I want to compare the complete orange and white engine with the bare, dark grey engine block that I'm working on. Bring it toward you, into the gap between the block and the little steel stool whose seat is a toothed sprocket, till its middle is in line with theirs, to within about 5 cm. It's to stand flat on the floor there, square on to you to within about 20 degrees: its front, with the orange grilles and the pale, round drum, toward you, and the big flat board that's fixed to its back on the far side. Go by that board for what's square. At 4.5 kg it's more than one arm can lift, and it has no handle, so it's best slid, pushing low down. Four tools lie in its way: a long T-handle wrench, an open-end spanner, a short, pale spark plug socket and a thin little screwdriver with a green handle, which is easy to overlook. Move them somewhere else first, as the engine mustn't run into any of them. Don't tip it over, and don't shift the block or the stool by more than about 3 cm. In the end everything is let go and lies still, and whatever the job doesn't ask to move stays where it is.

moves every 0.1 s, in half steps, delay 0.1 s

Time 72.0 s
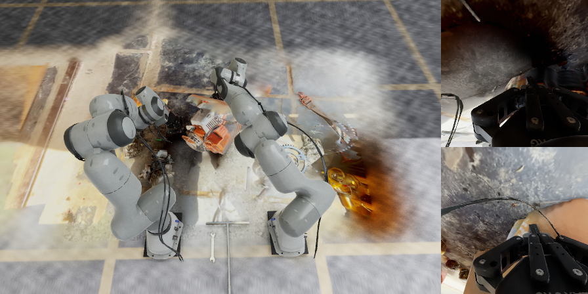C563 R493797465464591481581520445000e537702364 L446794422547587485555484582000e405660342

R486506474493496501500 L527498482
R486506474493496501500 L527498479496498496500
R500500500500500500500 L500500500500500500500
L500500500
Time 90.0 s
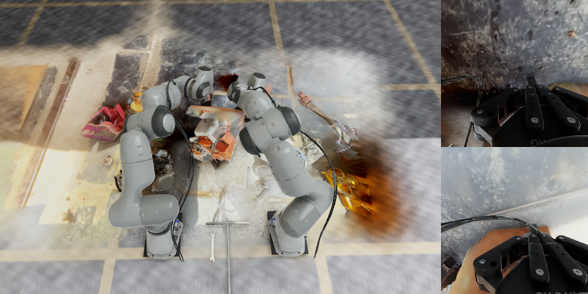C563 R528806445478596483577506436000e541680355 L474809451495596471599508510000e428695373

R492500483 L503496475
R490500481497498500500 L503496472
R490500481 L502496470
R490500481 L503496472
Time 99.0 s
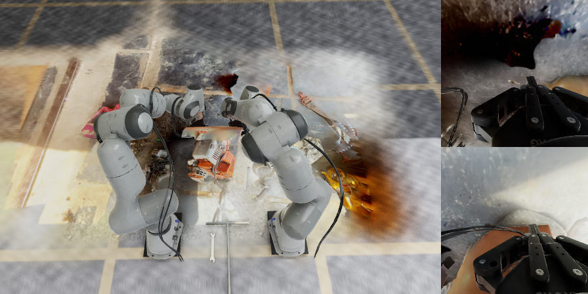C563 R520805421481596480586506449000e541667342 L466808419499596471599504510000e415672358

R492500480 L510498470
R493500482497498503500 L510496473
R492500480 L510496470
R492500480 L510496470
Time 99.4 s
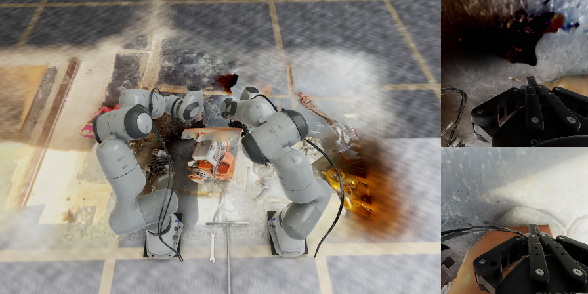C563 R520805419481596480586507449000e542667341 L465808417499596471599504510000e414672357

R493500482 L509498472
R492500483 L510498473
R492502483 L510498473
R492502480497498500500 L510498470
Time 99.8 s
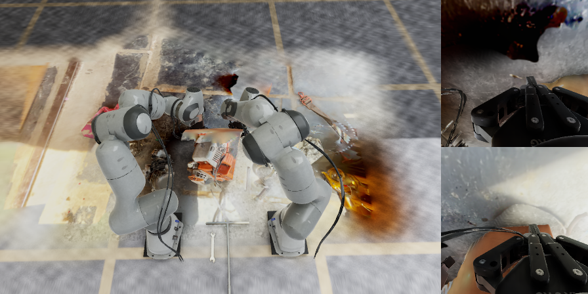C563 R520805418481596480586507450000e542666340 L465808416499596471599504510000e414671356

R492502480 L510496470
R492500480 L510496470
R493500479 L512496472494498497500
R495500480 L510496473
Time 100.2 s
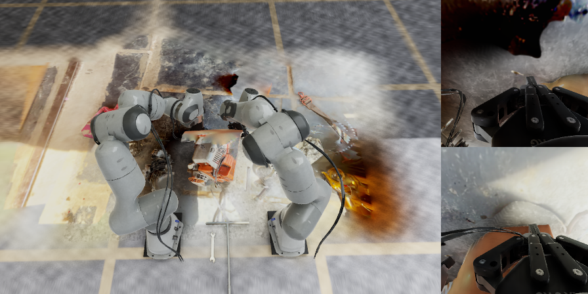C563 R519805417481596480587506451000e542666340 L465808414499596470599504510000e414670356

R493500482 L512496475
R493500482496498501500 L510498473
R492500480 L510498473
R493502479 L512498472
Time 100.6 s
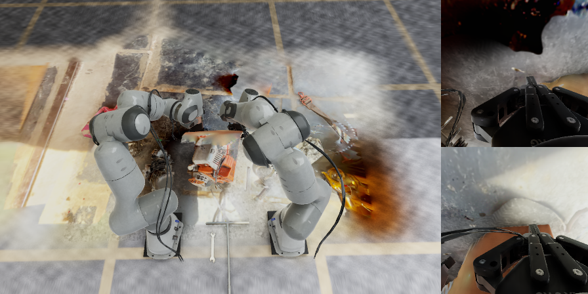C563 R519805416481596479587506451000e542665339 L464808412500595470599503510000e414669355

R493500479 L512498472
R493502479 L510498470
R500500500500500500500 L500500500500500500500
L500500500
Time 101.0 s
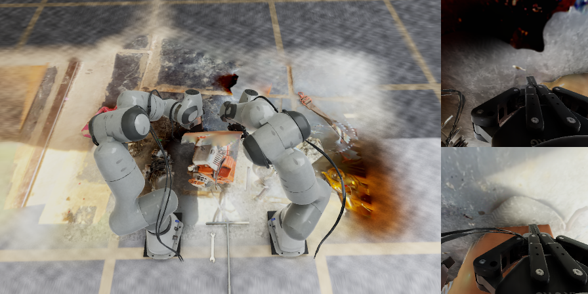C563 R519805415481596480587507452000e542665339 L464808411500595470599503510000e414669354

hold
hold
hold
hold
hold
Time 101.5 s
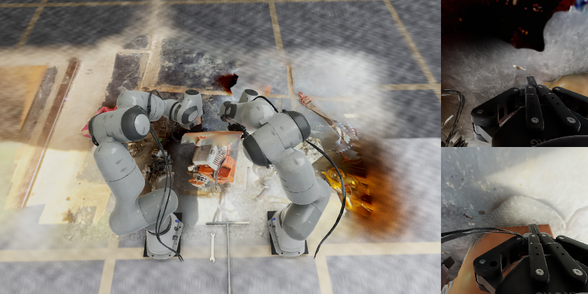C563 R519805415481596479587507452000e542665339 L464807411500596470599503510000e414668354

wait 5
R500502497 L506500500
R499506496499502501500 L508500500
R499508496499504501500 L513502499497500500500
R499508493497504503500 L514502497
R499504490 L514500495
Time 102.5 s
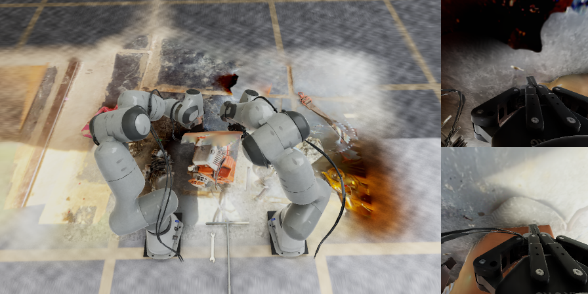C563 R519806415480596479586507450000e542665339 L465808412500595470599504510000e414669355

R499502487 L509498492
R499500484 L506498486
R499500482 L506496483
R499500476 L506496480
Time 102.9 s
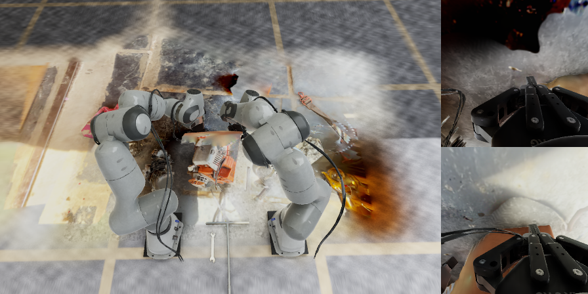C563 R519806415480596480586507449000e542665339 L466808412500595470599504510000e414669355

R499500473497502500500 L506496477
R499498473 L507494476
R496498473 L506494475
R496500473 L506494475
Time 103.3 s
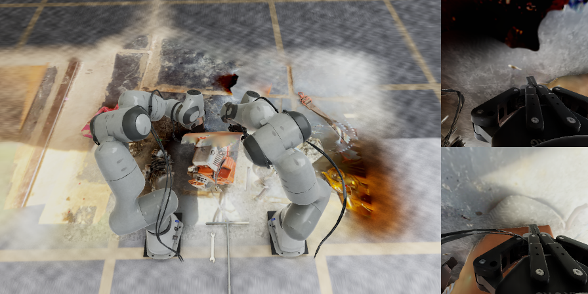C563 R520806414480596480585508448000e542664338 L466808411500595470599503510000e414669355

R495500474 L506494475
R495500474 L506496475
R495500474 L506496475
R496500473 L507496473
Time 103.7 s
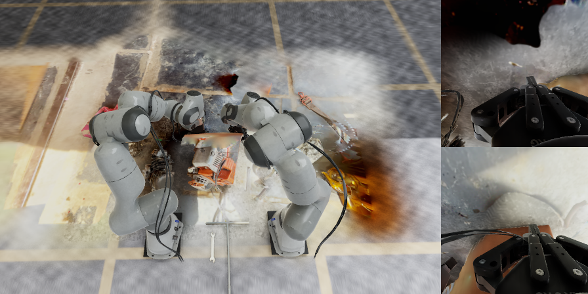C563 R520806412480596480585507448000e543663337 L466807410500596470599503510000e414668354

R495500472 L507496473
R495500472 L507496473
R495500474 L507496473
R495500474 L507496473
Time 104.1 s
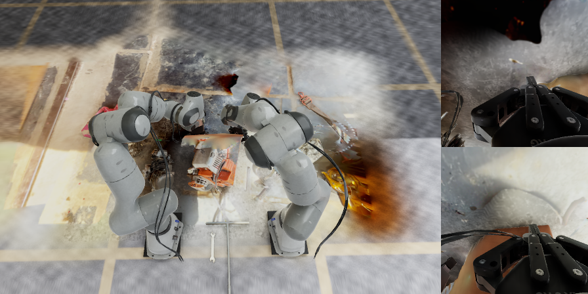C563 R520805410480596480585507448000e543663336 L466807408500596470599504510000e415667353

R493500473 L507496473
R493500473 L509496472
R493500473 L509496475
R493500473 L509496475
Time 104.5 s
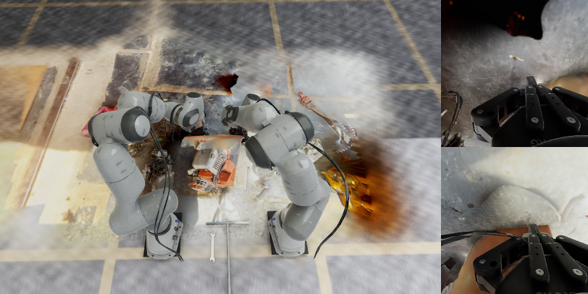C563 R520805409480596480585507448000e544662336 L466807407500596470599504510000e415667353

R493500473 L509496475
R493500473496502501500 L509496472
R493500473 L509496472
R493500473 L509496472
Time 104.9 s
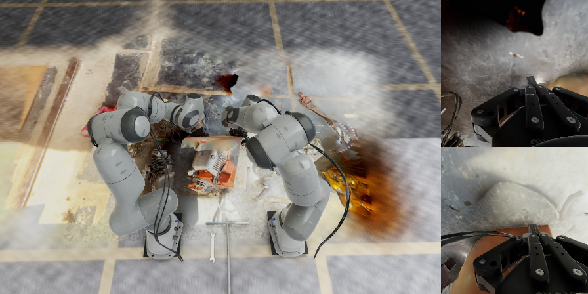C563 R520805407480596480585507448000e544661335 L466807405500596470599504510000e415666352

R492500474 L509496475
R492500474 L509496475
R493500473 L510496473
R493500473 L509496472
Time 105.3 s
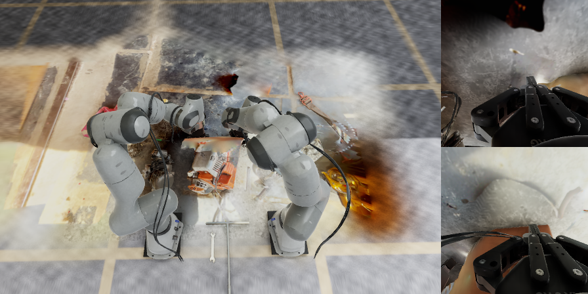C563 R520805406480596480585507447000e544661334 L466807404500596470599504510000e415665351

R493500473 L509496472
R492500474 L509496472
R492500474 L509496472
R492500474 L510496473
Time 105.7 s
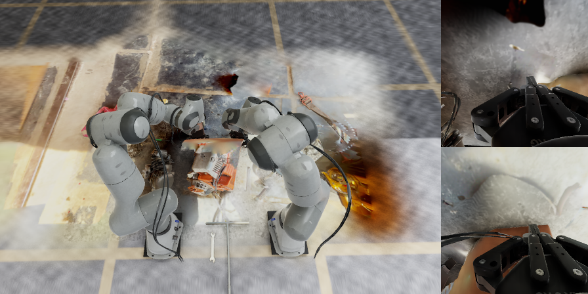C563 R521805404480596480585507447000e545660333 L466807403500596470599503510000e415665350

R492500474 L510496473
R492500474 L509496475
R493500473 L510496473
R492500472497502500500 L509496472
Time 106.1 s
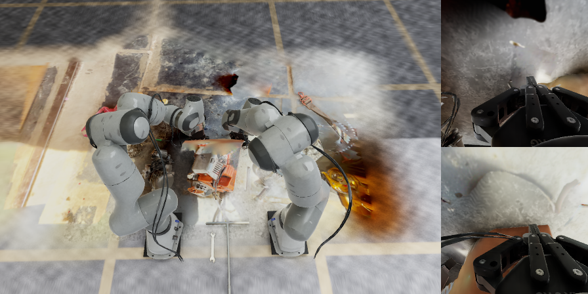C563 R521805403480596480585507447000e545659333 L466807401500596470599504510000e415664350

R493500473 L510496473
R492500474 L509496472
R492500474 L510496473
R492500474 L510496473
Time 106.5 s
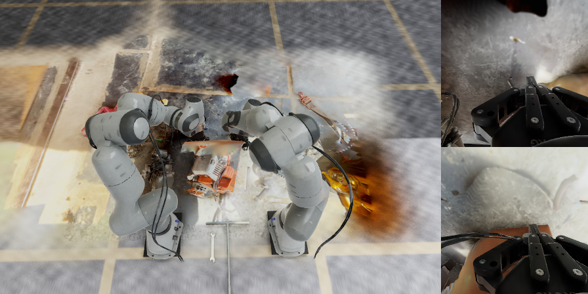C563 R521805401480596481584507447000e546659332 L466807400500596470599504510000e415663349

R493500473 L510496473
R492500477 L510496476
R492500480 L509496478
R492500483 L509496480
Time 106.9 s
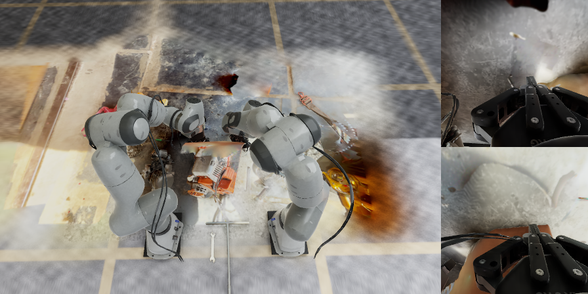C563 R521805400480596481584507447000e546658331 L467807398500596470599504510000e415663348

R492500483 L509496480
R492500483 L509496480
R492500483 L509496480
R492500483 L509496480
R492500483 L509496480
R492500483 L509496480
R492500483 L509496480
R492500483 L509496480
R492500483 L509496480
R492500483 L509496480
R493496507496500501540 L510492507496500501540
R492492532496500501540 L511488531496500501540
R495478558497500500540 L512476558497500500540
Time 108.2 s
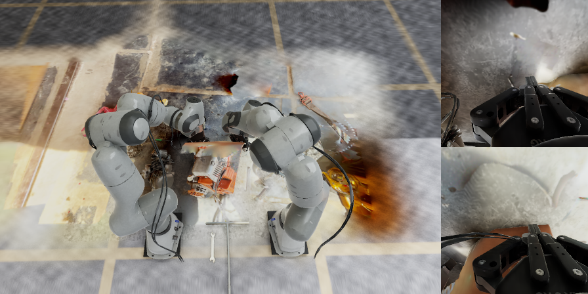C563 R520805401479596480584507447007e546659332 L467806400499595469599504510007e415663349

R505470568499500499540 L503472567500500500540
R504474544499500499540 L496478545500500500540
R504452538500500500540 L501454538500500500540
R505430540501500499540 L505428540500502500540
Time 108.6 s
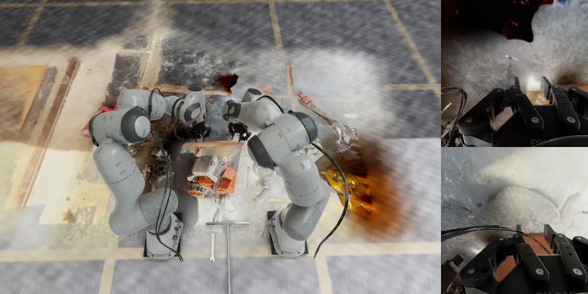C563 R520799412479596479584507446044e546660335 L468801411499595469599504510042e416665351

R502398542499500499538 L499398545500502500540
R504394535497500500529 L498394535499500501531
R504424524499500499520 L500422523499500499522
R504444518500500497511 L501442518499500499514
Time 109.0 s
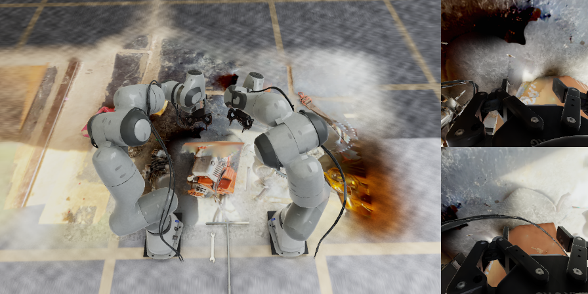C563 R520780421478595479584507446080e551657333 L469782420499595470599505510077e417662348

R504476507 L500474508499500499505
R501492501 L497492500
R503502497 L499502496
hold
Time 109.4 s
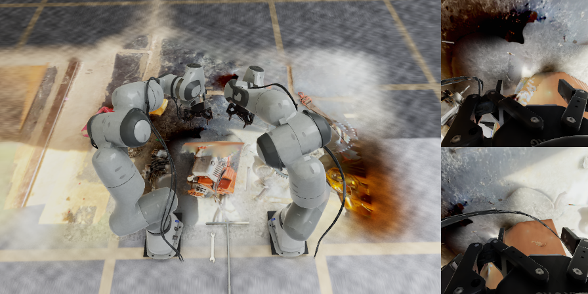C563 R520775422479596479584506447087e552656332 L469777421499595469599504510087e418661347

hold
hold
hold
hold
hold
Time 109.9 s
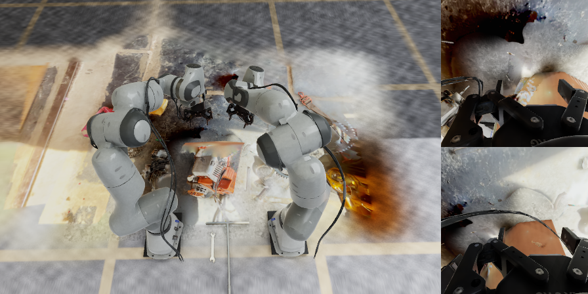C563 R521775422480596479584506446087e552656332 L469777421499595469599504510087e417661347

hold
hold
hold
hold
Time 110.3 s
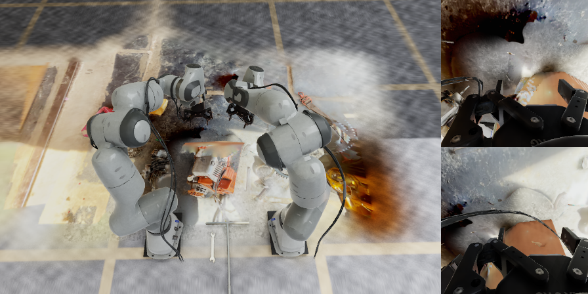C563 R520775422480596479584506446087e552656332 L468777421499595469599504510087e417661347

hold
hold
hold
hold
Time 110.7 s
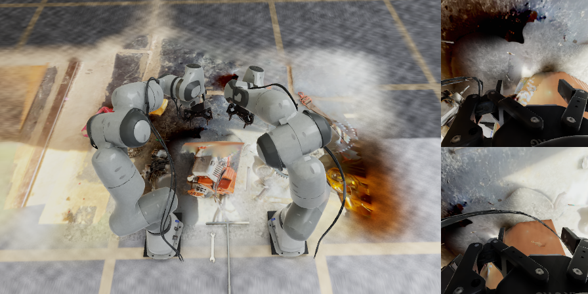C563 R521775422480596479584506446087e552656332 L468777421499595469599504510087e417661347

hold
hold
hold
hold
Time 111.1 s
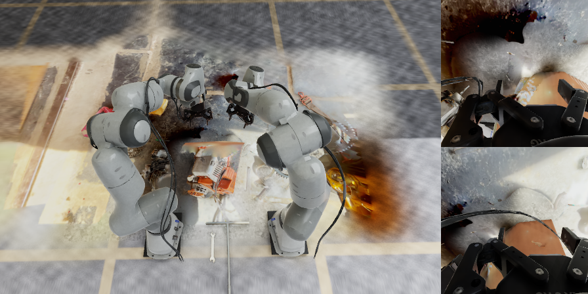C563 R521775422480596479584506446087e552656332 L468777421499595469599504510087e417661347

done
